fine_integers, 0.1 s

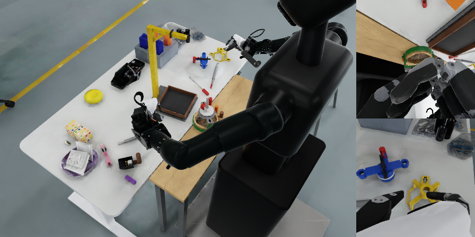R 508 -424 101, 76 22 -61, 31 -95 4, 34, tips -15 117 192, -16 177 201, -26 128 150, -48 134 143, -69 139 137. L 421 196 158, -35 -62 -70, 80 -59 11, 21, tips 57 135 191, 60 178 201, 60 135 146, 80 139 136, 101 145 128. Camera -145 775 1143, 40 -48 -78, -77 -64 0
50823,-42393,10073,-26923,-4548,-13321,3378,-1463,11687,19225,-1573,17690,20058,-2630,12755,14972,-4773,13387,14346,-6882,13925,13731,42084,19629,15838,23024,10982,-8778,2059,5730,13455,19096,6014,17811,20052,5975,13537,14610,7971,13928,13622,10060,14465,12829

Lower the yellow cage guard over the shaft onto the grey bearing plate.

51088,-42686,9355,-27046,-4142,-13318,3946,-1464,11752,19216,-1575,17670,20057,-2630,12755,14971,-4773,13387,14346,-6882,13925,13731,42068,19624,15829,23026,10976,-8787,2363,5726,13537,19074,6013,17740,20038,5975,13537,14610,7971,13928,13622,10060,14465,12829
